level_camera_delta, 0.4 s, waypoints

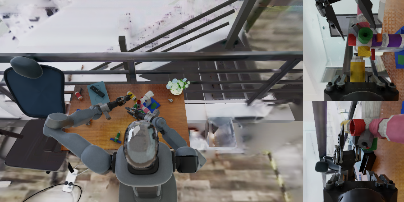R -184 1187 570, -79 34 50, 25 94 -24, 44. L -160 1189 690, 87 -1 49, -1 100 3, 34. Camera 1370, 0 88 48, 100 0 0

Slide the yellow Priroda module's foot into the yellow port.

R500500500500500500501 L500510501500500500466
